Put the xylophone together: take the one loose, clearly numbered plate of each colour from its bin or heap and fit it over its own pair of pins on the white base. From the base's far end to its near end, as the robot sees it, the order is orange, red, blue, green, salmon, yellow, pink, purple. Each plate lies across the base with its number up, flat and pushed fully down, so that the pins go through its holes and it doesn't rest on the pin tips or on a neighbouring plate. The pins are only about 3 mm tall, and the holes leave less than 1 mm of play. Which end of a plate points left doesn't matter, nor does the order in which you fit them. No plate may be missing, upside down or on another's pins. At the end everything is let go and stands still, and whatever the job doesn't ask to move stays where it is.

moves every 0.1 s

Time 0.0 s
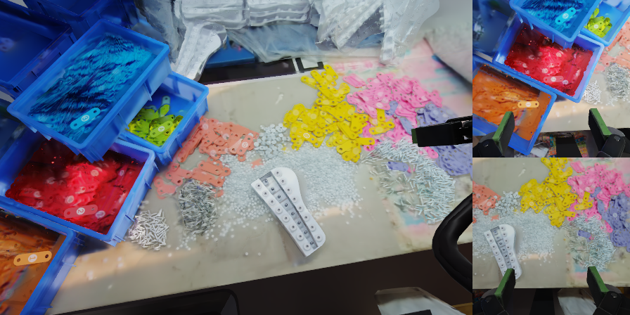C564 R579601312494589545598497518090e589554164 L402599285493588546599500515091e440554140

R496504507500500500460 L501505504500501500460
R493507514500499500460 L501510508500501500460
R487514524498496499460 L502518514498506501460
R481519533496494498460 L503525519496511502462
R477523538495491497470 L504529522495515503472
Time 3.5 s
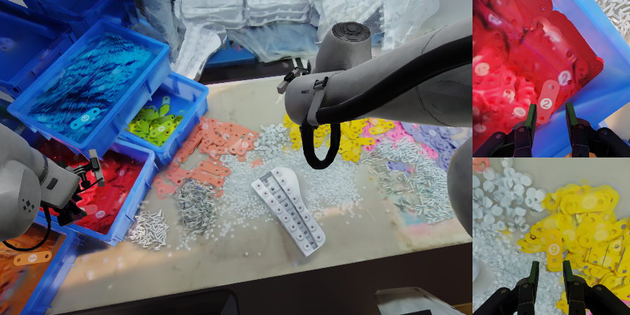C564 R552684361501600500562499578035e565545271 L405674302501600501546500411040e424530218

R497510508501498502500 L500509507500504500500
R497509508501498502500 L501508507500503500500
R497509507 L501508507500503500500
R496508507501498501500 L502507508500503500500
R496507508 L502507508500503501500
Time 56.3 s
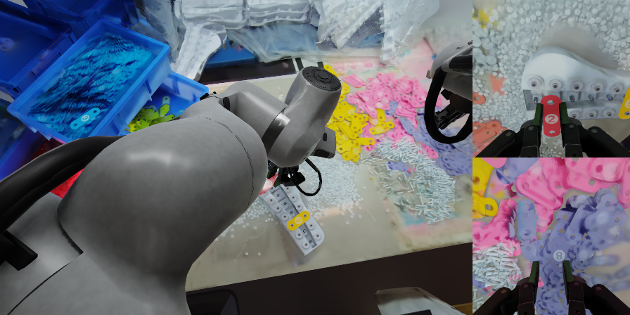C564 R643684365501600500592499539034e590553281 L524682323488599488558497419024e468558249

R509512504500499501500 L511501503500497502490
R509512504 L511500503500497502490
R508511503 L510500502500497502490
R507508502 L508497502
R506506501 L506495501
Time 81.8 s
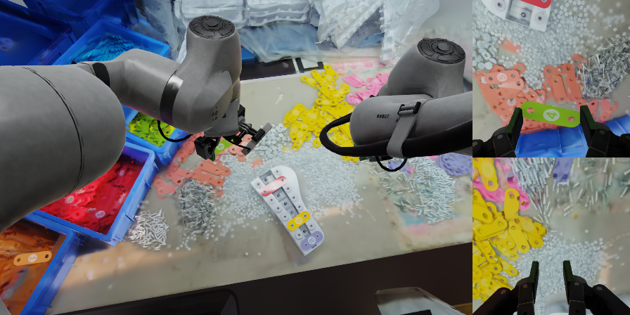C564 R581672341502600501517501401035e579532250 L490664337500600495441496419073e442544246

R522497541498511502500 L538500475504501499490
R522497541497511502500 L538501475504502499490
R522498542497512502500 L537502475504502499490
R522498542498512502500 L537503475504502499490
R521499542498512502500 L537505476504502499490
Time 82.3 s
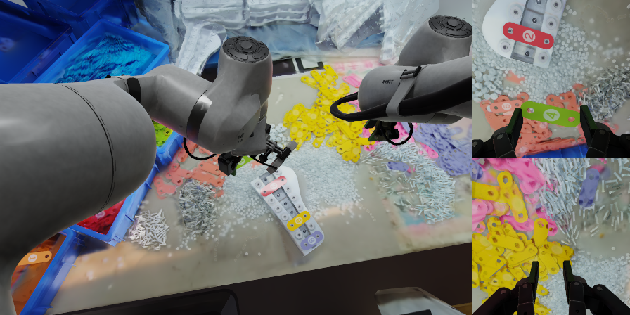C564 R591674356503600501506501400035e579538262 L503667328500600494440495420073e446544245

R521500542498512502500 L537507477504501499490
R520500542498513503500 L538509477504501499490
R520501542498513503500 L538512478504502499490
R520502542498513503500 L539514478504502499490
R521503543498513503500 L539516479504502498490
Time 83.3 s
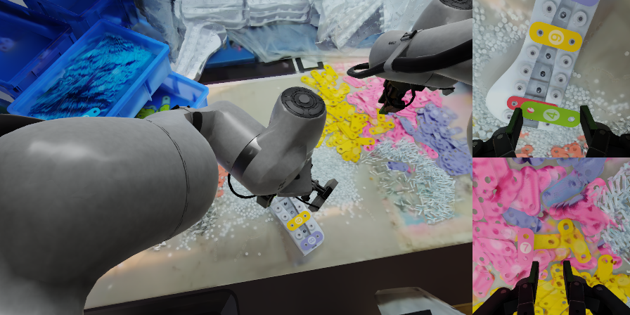C564 R608682382503600501485501401035e582554283 L523678313499600495439495421073e454548246

R507502524499509504500 L524512491503501498490
R505499519499508504500 L521508493503501498490
R503499515499507504500 L519508495504501498490
R501499512499506503500 L517508497504501498490
R499499510499505503500 L516508498504501498490
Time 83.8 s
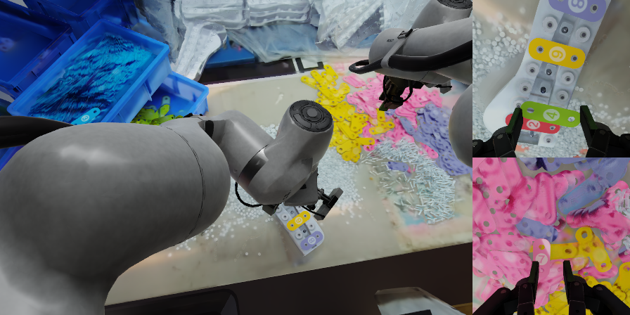C564 R611687388503600501480501402035e583560288 L527683310499600495438495421073e456549247

R498498508499505504500 L515507498503501498490
R499498507499505504500 L515506498503501498490
R499497507499505504500 L515506498503501498490
R499496507499505504500 L515505499504501498490
R498495507499505504500 L515505499504501498490
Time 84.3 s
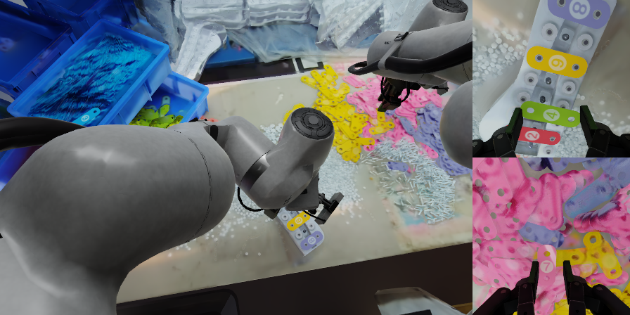C564 R612690389503600500479501402035e584564291 L528686309499600495438495421073e457551248

R497493506499504504500 L514502500504501498490
R496491504499504504500 L512500501503501498490
R496489503499504504500 L511499502503501498490
R495488502499504504500 L511498502503501498490
R495487501499504504500 L511497502503501498490
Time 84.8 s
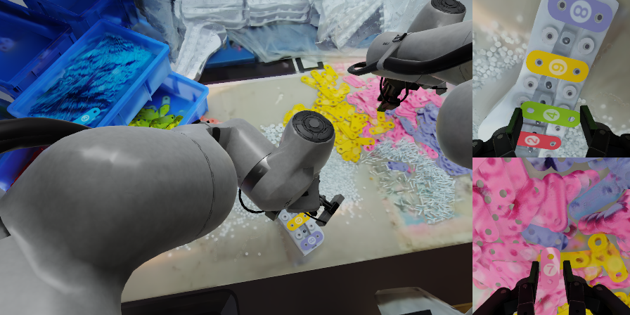C564 R612691390503600500478501402035e584565292 L529687309500600495438496422073e458551249

R495487501499504504500 L511497502503501498490
R496488501499503503500 L509498502503500499490
R497491500500502503500 L506499501
R497494499 L503499501
R497496497
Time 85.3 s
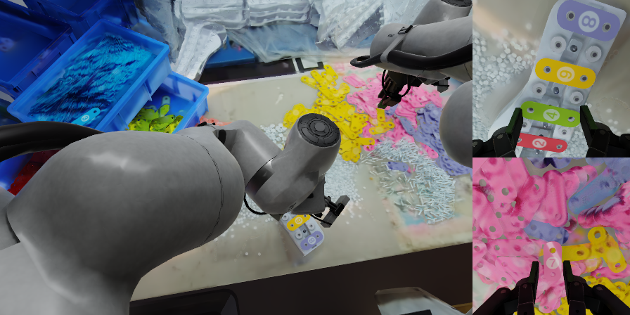C564 R612689391500600500475500403035e585565291 L532686309501600497438499422073e459552248

R498498497
R498499497 L498500501
R499500497
R499500497
R500500497
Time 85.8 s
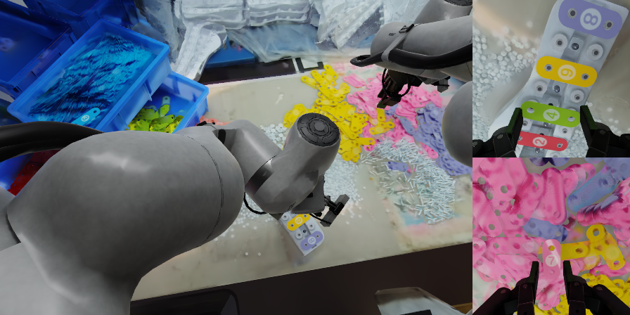C564 R611688391500600500475500403035e585564291 L531686309501600498438499421073e459552248

R500500498
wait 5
L499501499
L499503499
L499503499
L499504499
R502504501500501499500 L499505499
R502506501 L500505499
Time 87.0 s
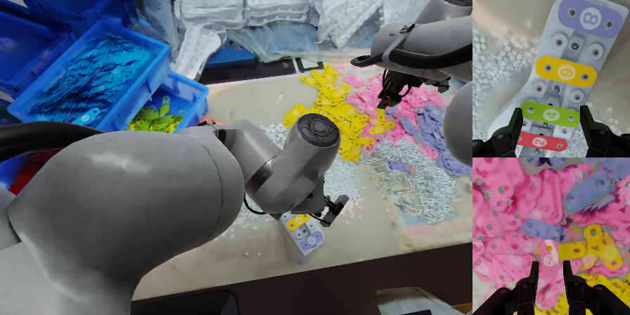C564 R611688390500600500475499403035e585564291 L531687309501600498438499421073e459552248

R502507501 L500504499
R502509502 L500504499
R502511502 L500504499
R502514503 L500504499
R502513503 L500504499
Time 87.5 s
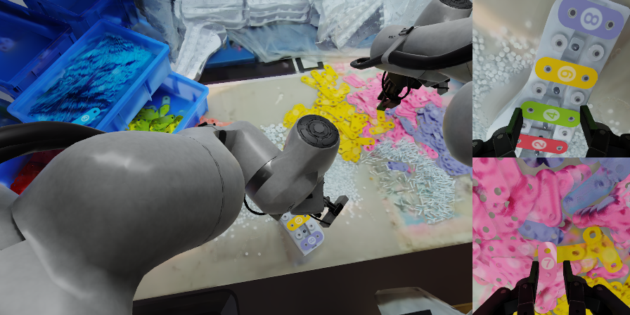C564 R611690390500600499475499403035e585564291 L531688309501600498438499421073e460552248

R502511504 L500503499
R502508504 L499502499
R502506505 L499502499
R501506505 L499502499
R501506505 L499502499
R501505505 L499502499
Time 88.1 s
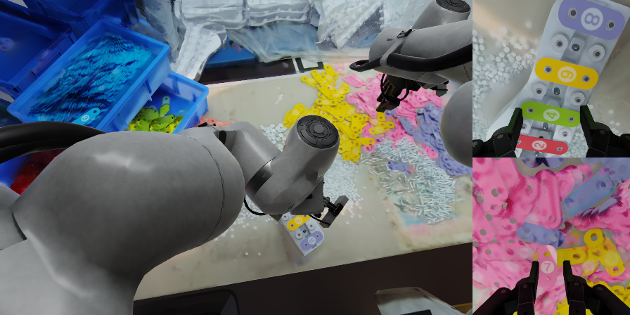C564 R611691390500600499475499403035e585565292 L531688309501600498438499421073e460552248

R501504505 L499502499
R501502505 L499502499
R501501504 L499502499
R501500502
hold
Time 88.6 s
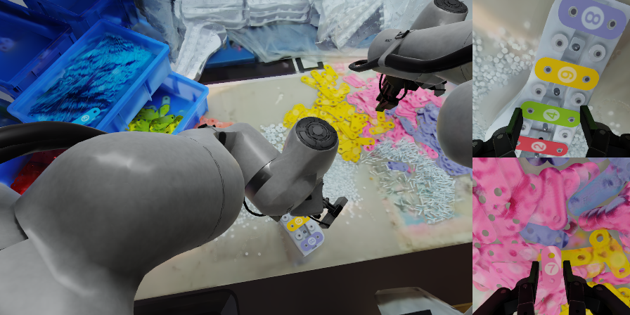C564 R611692391500600500474500403035e585566292 L531688309501600498438499422073e460552248

hold
hold
R500499498
R500499498
R500499498
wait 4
R499499498500501500464 L500499501499500500514
R499499498500501500464 L500499501499500500509
R499499498500500500468 L500499501499500500509
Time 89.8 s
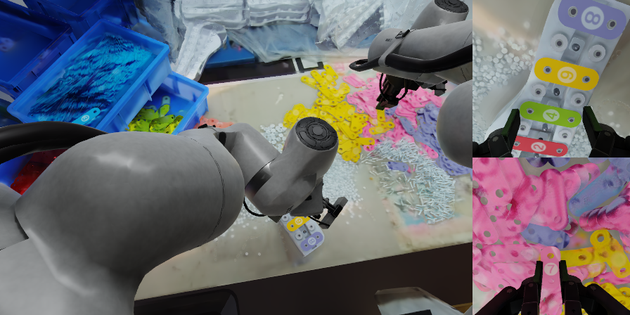C564 R612692391500600500474500404025e585566292 L531689309501600498438499422081e460552249

R499500498500500500475
R499500498500500500475 L500497502
R500500498500500500475 L500497502
R500500498 L500497502
R500500498 L501497502
R500500498 L502497501
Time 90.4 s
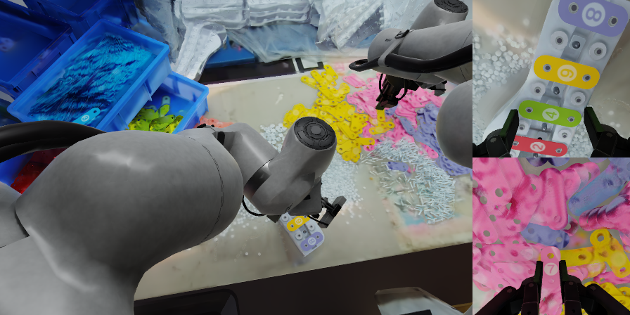C564 R612692391500600500474500404025e585566292 L531689309501600497438498421082e460552249

R500500498 L502497500
R500500498 L502498499
L501498498
L500499498
L500495498
